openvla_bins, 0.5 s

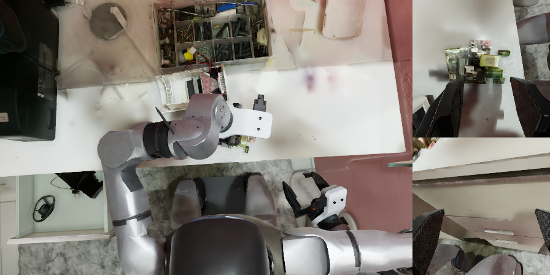R 229 105 696, -37 -74 56, 92 -22 31, 81. L 73 -12 618, 41 17 90, -15 98 -12, 40. Camera 703, -5 -11 -99

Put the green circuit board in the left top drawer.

128 128 128 128 128 128 255 141 139 167 127 130 128 124
